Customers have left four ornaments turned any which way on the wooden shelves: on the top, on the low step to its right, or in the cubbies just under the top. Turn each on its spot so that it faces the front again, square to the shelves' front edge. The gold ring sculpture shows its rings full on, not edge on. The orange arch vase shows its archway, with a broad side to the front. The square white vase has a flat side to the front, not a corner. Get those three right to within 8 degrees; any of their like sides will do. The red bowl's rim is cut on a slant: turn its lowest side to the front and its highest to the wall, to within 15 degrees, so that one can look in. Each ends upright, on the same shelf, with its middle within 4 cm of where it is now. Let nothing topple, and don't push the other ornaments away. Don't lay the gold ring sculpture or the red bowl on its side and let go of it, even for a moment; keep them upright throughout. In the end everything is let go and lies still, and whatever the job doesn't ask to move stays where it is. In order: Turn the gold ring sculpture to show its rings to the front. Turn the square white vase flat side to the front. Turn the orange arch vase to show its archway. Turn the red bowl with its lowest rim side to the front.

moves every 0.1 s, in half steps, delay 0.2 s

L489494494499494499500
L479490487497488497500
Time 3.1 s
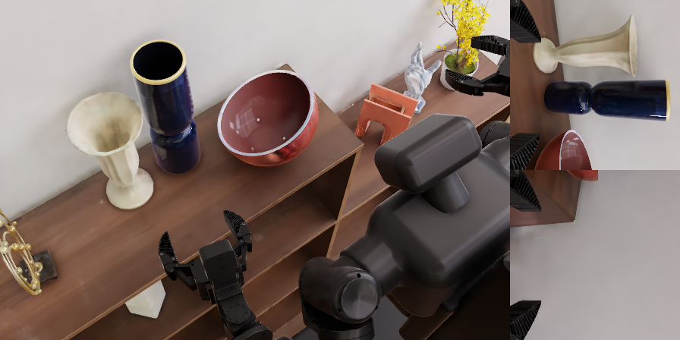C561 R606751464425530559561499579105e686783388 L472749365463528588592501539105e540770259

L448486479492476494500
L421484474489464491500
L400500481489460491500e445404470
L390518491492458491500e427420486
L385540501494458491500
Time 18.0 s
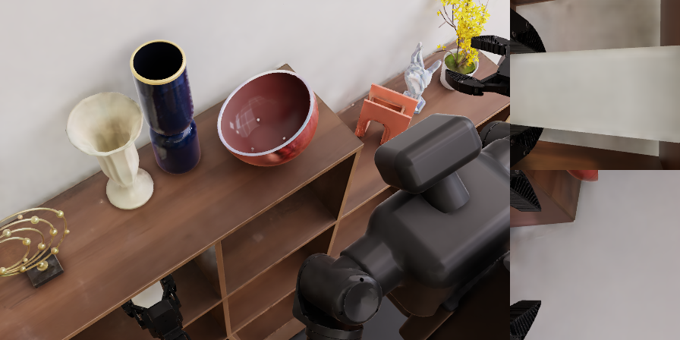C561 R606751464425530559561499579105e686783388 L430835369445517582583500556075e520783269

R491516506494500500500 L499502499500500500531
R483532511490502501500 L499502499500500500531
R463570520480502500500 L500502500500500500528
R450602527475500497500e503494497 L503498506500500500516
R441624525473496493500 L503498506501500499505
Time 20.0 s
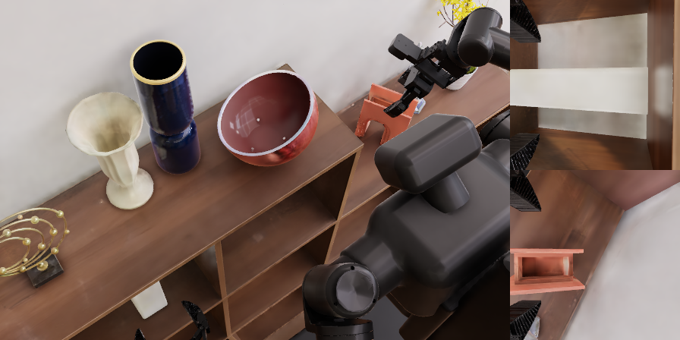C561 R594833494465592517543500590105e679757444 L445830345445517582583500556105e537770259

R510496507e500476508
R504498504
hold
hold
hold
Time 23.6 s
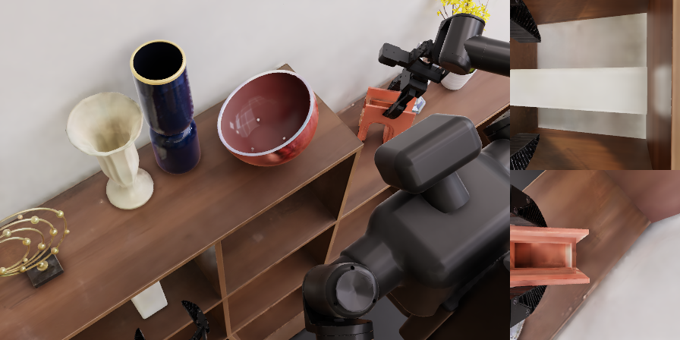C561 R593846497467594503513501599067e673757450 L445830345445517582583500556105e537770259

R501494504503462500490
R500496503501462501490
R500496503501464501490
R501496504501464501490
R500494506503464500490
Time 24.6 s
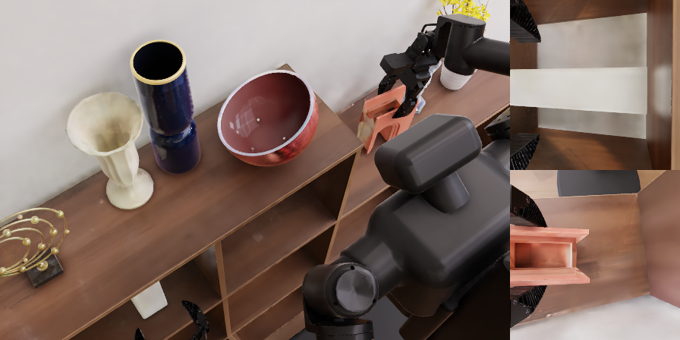C561 R594847496471594483451501587067e672757451 L445830345445517582583500556105e537770259

R496502504501484501490
R497500503501494501490
hold
hold
hold
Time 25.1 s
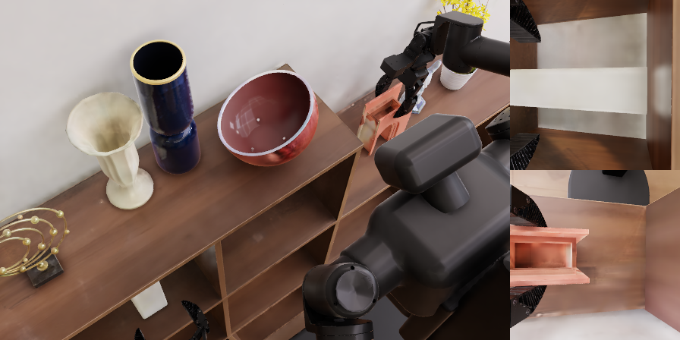C561 R594848496473594480440500580067e669759452 L445830345445517582583500556105e537770259

hold
R500500500500500500532
R500500500500500500532
R501500499500500500529
R501500499500500500514
hold
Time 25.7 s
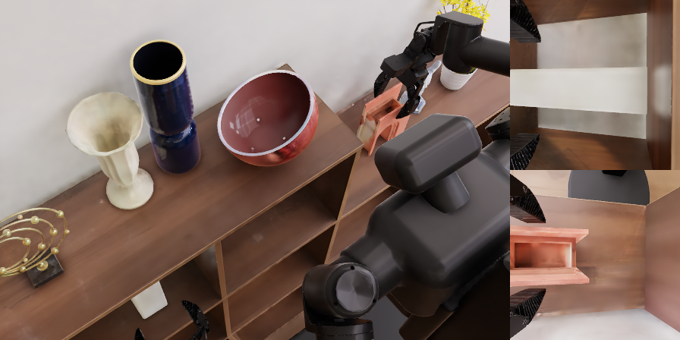C561 R594848496473594480440500580088e669759452 L445830345445517582583500556105e537770259

hold
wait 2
R503492503
R506480506
R511452511
R517430517
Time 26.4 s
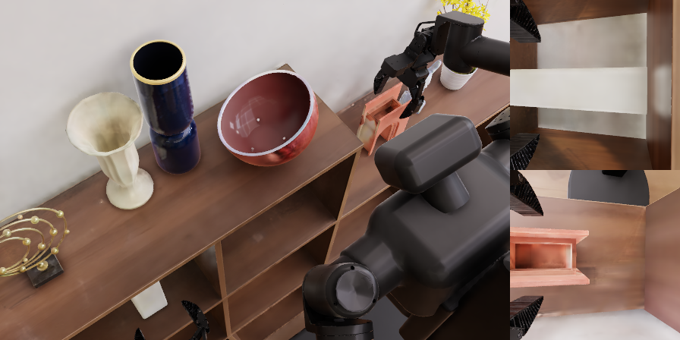C561 R594847496473594480440500580097e670758452 L445830345445517582583500556105e537770259

R506402514503496497500
R490386504503490494500
R452382486506480494500
R431390473507476493500
R415392460510472496500
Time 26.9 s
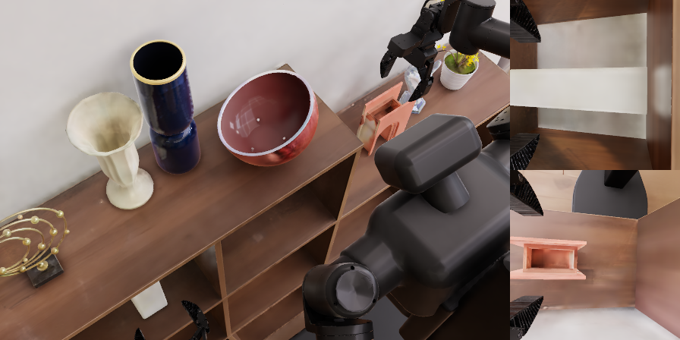C561 R596826497478595478436503577097e671752453 L445830345445517582583500556105e537770259

R418388460513470499500
R427384460514468500500
R431384462516468501500
R435384460518470501500
R439384459520470503500
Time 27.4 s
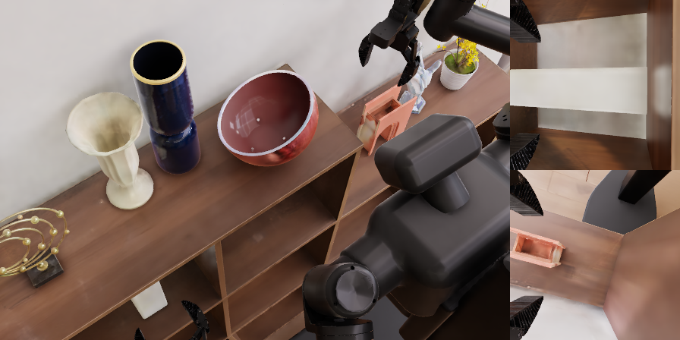C561 R579800487488598482419501559097e661751459 L445830345445517582583500556105e537770259

R444384457523470503500
R449384457525470503500
R449386452528470500500
R449386446530470499500
R446392438533470496500
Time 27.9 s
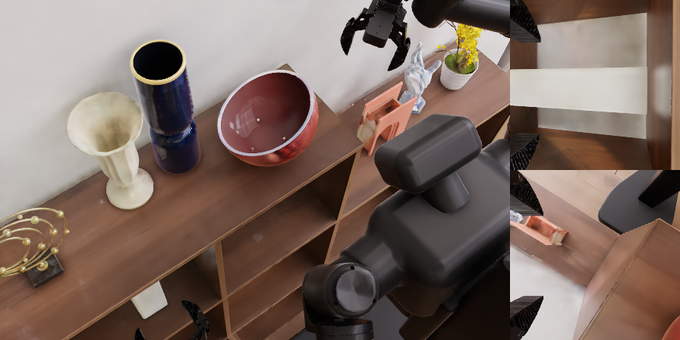C561 R565772475490599496407492535097e651736465 L445830345445517582583500556105e537770259

R444396432535470493500
R439410422535472487500
R437418416534474483500
R432436409531476477500
R430446406531480475500
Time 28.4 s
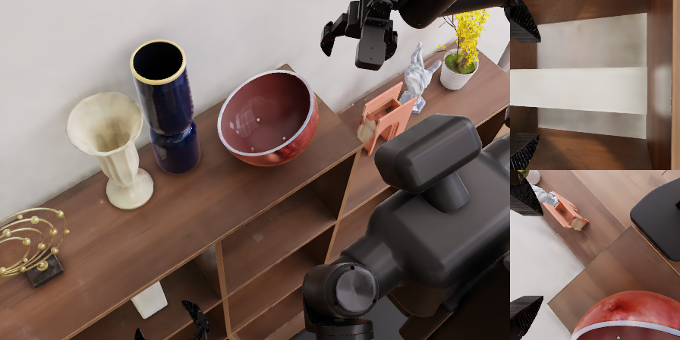C561 R549747455496597522400495505097e631705461 L445830345445517582583500556105e537770259

R432464409528482472500e382384395
R434474414524484470500e389404382
R445484433518490476500
R454490448513492482500
R470496467507496487500
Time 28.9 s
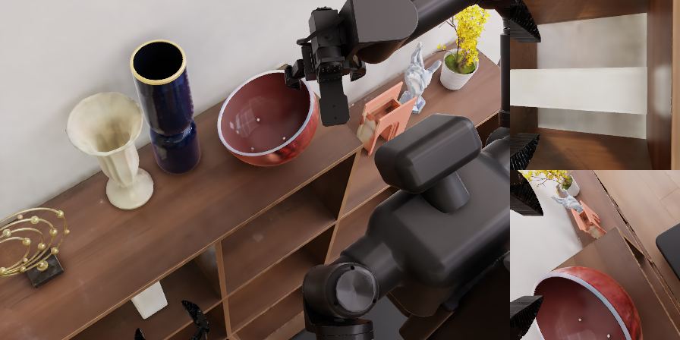C561 R534739434512591541402517490097e607682442 L445830345445517582583500556105e537770259

R480496480507498493500e475476443
R492496491e492482466
R497496500
hold
hold
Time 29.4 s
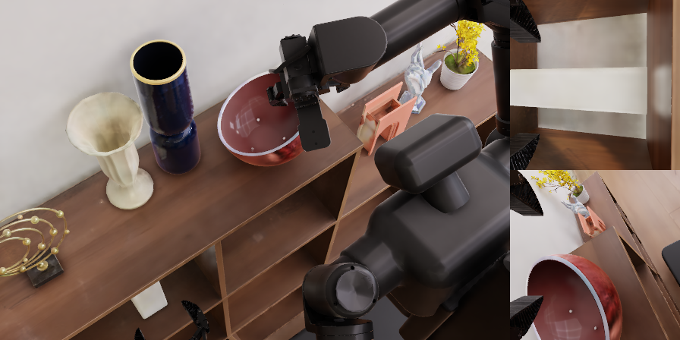C561 R529738427518587546404526488097e597676429 L445830345445517582583500556105e537770259

hold
R500504506500500500460
R501510507500500500460
R506526514500500500460e510488490
R510540521500500500474e513488490
R517546531503502497488
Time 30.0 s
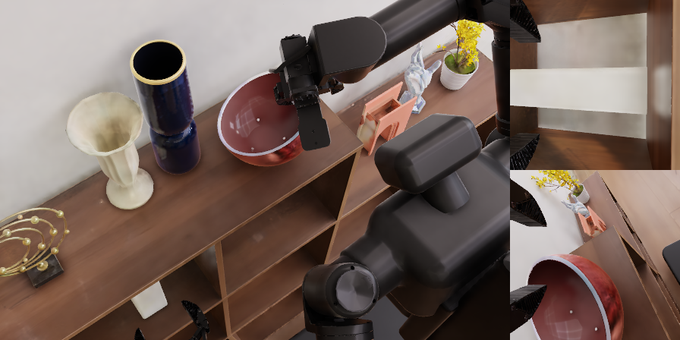C561 R529740428517587545404525488068e597676430 L445830345445517582583500556105e537770259

R517556531501502499495
R513554530
R514548526
R508532517
R506520511
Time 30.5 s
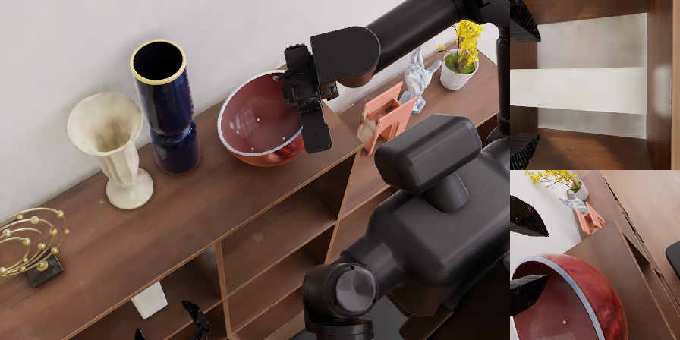C561 R532753435517587546404525489050e599676431 L445830345445517582583500556105e537770259

R503508506
R503504503
hold
hold
hold
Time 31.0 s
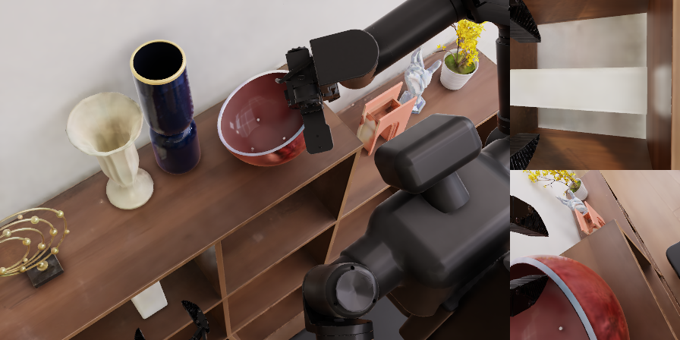C561 R533755436518587546404526489050e600677433 L445830345445517582583500556105e537770259

R499500501500500500460
R499500501500500500460
R500500500500500500460
R500500500500500500476
R500500500500500500487
R500500500500500500487
